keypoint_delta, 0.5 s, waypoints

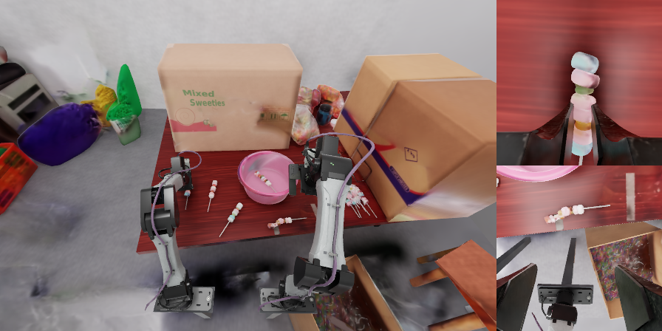R 214 586 384, -1 88 47, 100 2 -1, 87. L -299 870 595, -9 82 57, 99 0 16, 17. Camera 889, 2 76 65, 100 -2 0

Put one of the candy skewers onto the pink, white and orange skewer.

R500500500 L529448498501498501514499506
